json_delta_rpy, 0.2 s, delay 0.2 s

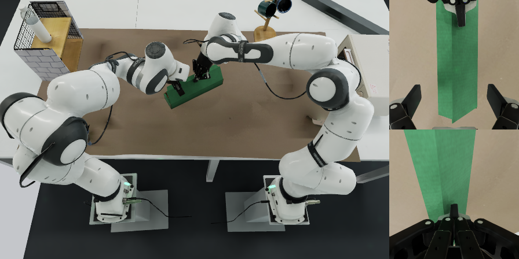R 487 22 114, -20 34 -92, -86 -50 0, 0. L 444 112 127, 24 -13 -96, -86 -49 -14, 88. Camera -203 21 1079, 40 0 -92, 1 -100 0

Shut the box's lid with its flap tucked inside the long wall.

{"right": {"position": {"x": 0.2, "y": -0.2, "z": 0.5}}, "left": {"position": {"x": -0.5, "y": 0.3, "z": 0.1}}}
